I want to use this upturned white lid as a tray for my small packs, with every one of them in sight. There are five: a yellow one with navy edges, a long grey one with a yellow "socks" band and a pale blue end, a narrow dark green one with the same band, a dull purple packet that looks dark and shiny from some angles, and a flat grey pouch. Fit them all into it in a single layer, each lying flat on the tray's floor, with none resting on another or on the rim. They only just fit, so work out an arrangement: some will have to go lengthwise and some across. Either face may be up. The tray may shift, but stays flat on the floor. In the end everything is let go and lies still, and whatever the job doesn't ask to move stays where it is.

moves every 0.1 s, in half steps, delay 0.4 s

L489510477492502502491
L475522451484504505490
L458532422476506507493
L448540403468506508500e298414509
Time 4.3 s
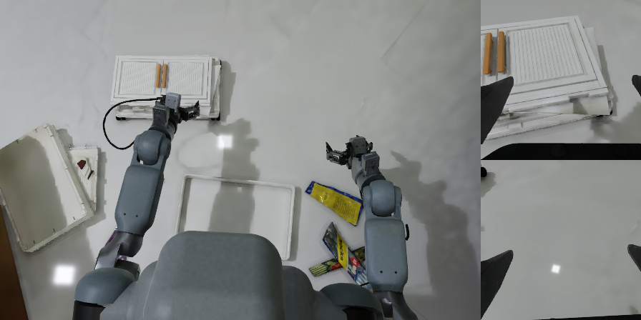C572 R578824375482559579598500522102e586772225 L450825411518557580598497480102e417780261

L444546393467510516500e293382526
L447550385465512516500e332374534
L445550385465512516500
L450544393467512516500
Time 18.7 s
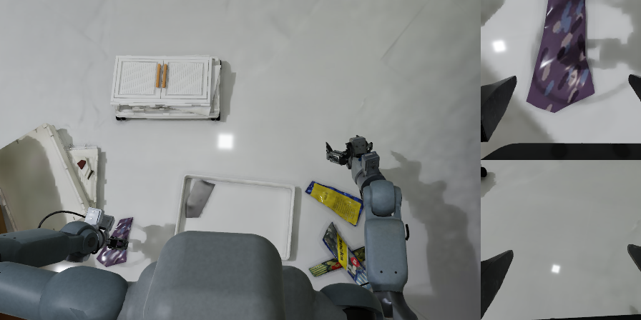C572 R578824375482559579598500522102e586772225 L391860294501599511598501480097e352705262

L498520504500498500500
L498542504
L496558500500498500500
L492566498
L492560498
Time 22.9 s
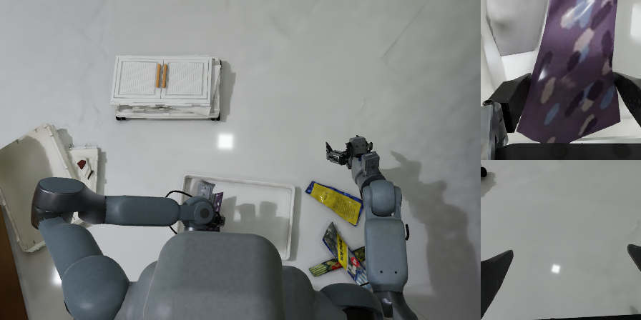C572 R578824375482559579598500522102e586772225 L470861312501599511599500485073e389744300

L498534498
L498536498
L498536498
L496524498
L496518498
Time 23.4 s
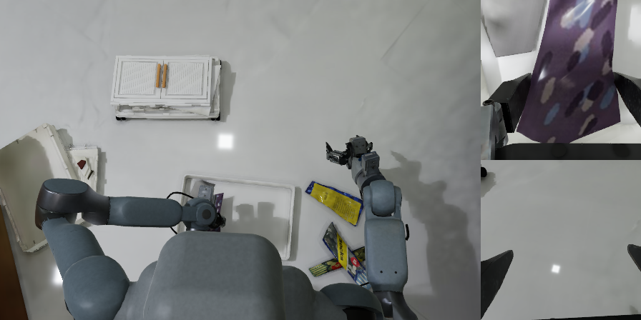C572 R578824375482559579598500522102e586772225 L470865312501599511599501486073e390746299

L500518500
L500518498
L498512500
L498512500
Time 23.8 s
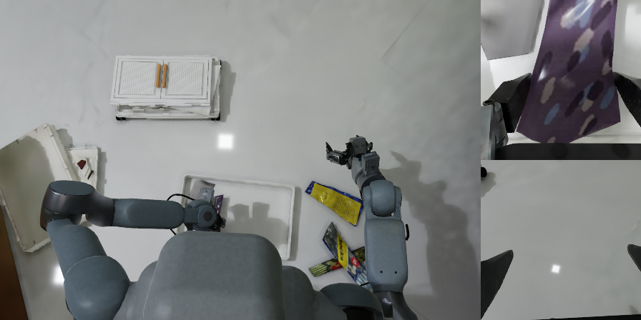C572 R578824375482559579598500522102e586772225 L470871312500599511599501486073e392748299

L500514500
L498514498
L498512498e499510490
L498510498e499508490
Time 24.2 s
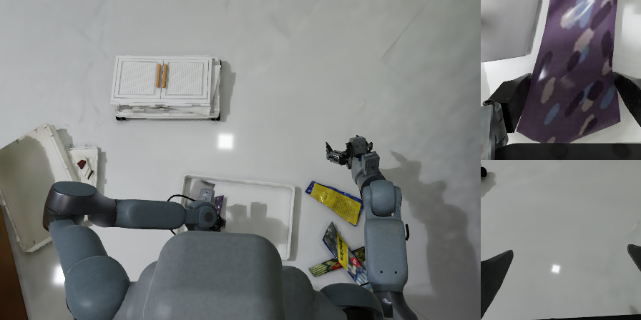C572 R578824375482559579598500522102e586772225 L470874312501599511599501486073e393749299

L500506498498500500514
L500502502500500500512
L502498502500500498509
hold
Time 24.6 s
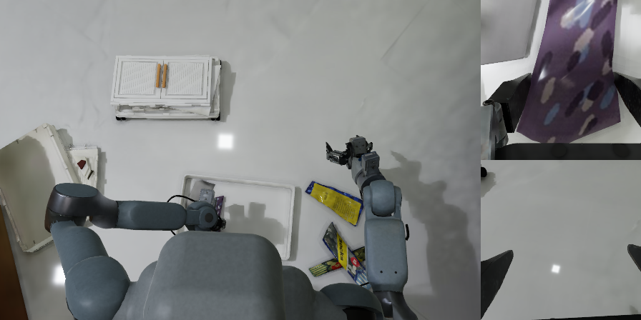C572 R578824375482559579598500522102e586772225 L470876312500599511599501486073e394751298

hold
hold
hold
hold
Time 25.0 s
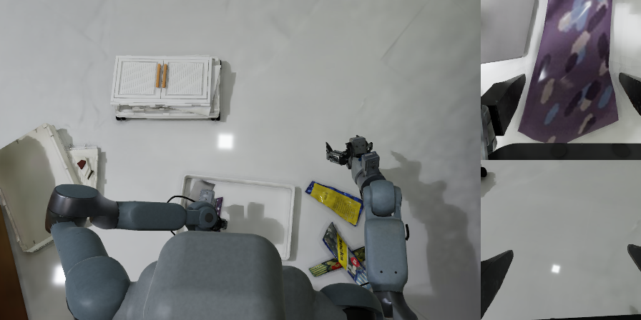C572 R578824375482559579598500522102e586772225 L470877312501599511599501486083e393751298

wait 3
R502508472494496498479 L498480502
R505516446486494497479 L498460502
R507524409478490493485 L498422502502504500500
R506526389473486491500 L500394500504508500500
R507530377471484492500e567430446 L496372502506516498500
R507528379471484492500e569422452 L490364501506524496500e439442485
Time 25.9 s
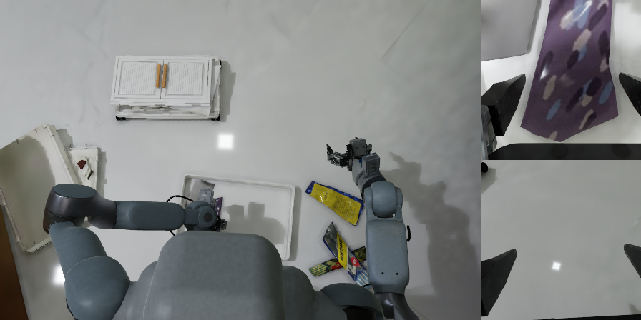C572 R579826370482563575597500524085e589769222 L469873312501599510599501486083e391748298

R507532375471484488500 L442400503506526496500e413432455
R503532376471484488500 L402440504506526496500
R505532376471484488500 L368480502506522500500
R507530377473484488500e557410481 L366498502506522500500
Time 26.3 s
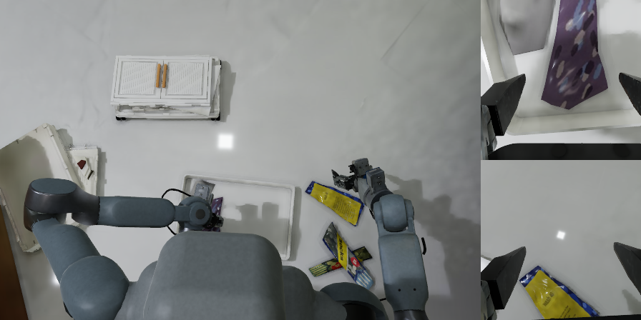C572 R581832346479578559594500533082e599758212 L466850312502599513597502475083e380737295

R505534378473484488500e568396498 L376506497502520500500
R505538374471482486500 L392506498502516500500
R503544374471482486500 L422506500502510500500
R503548378473484484500 L442506499502506502500
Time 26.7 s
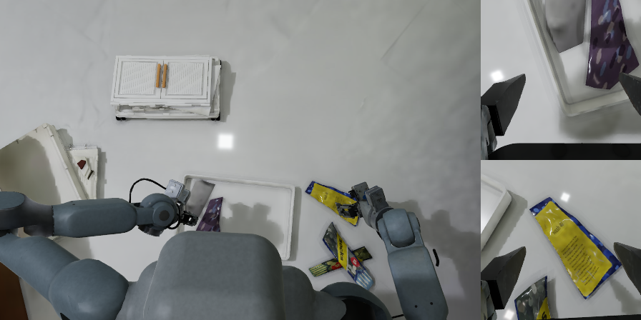C572 R583838325481588543591500542082e608745207 L447842314507598517591501459083e365724284

R502550394475486485500e541440552 L472504502
R499550408477486489500 L488502499
R501538440485490491500
R508530461490494493500
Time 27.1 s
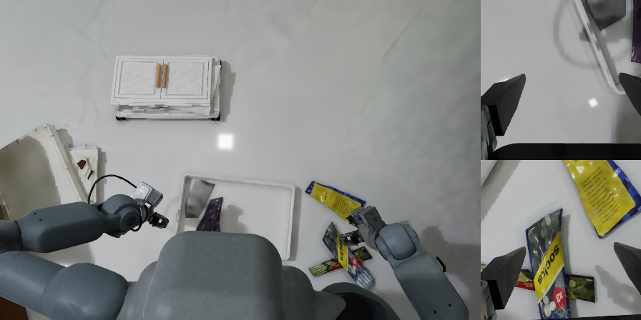C572 R585848298489597521585499552082e620726211 L427843314510598519586501449083e356712272

R507516484496498496500
R506506496 Le502494508
R504502500 Le500494508
R504502498
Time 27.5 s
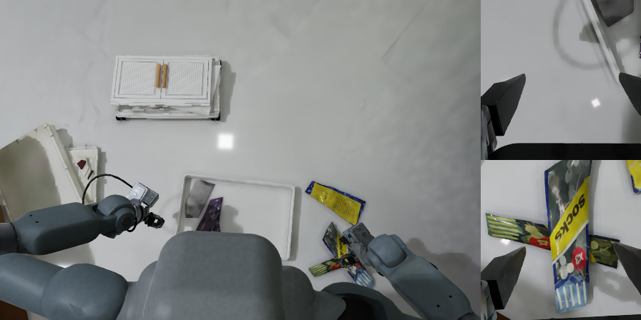C572 R584856284494599509581500559082e624720218 L425843314509598519586502449083e355711270

hold
R504502498
hold
hold
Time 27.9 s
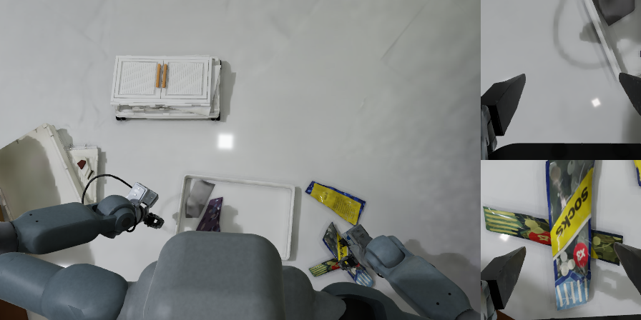C572 R585856284494599509581499558082e625720220 L425843314509598519586502449083e355710271

hold
hold
R500516504
R498534508
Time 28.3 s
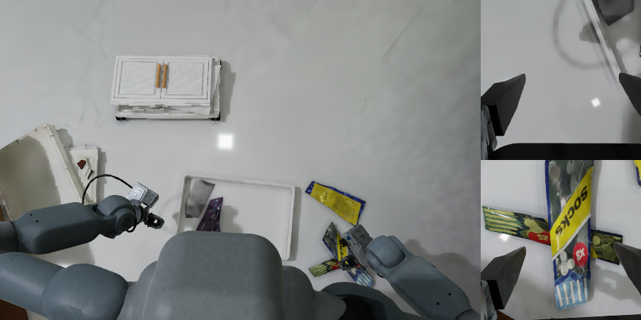C572 R585856284495599509581499558082e625720220 L425843314509598519586502449083e355710271

R497552514500500502500
R497560516e485550519
R499556514e489540525
R501548510
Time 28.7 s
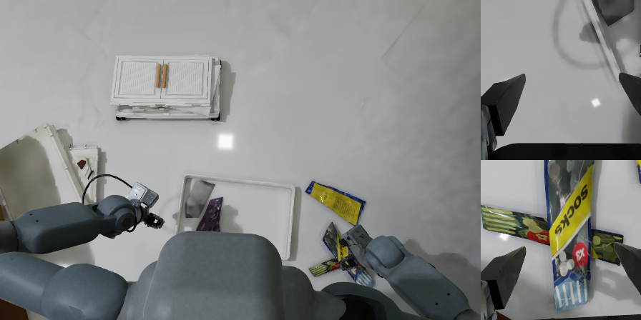C572 R585859284495599508581499559082e624722220 L425843314509598519586502449083e355710271

R498534508
R498524506
R498514506
R498510504e505500520
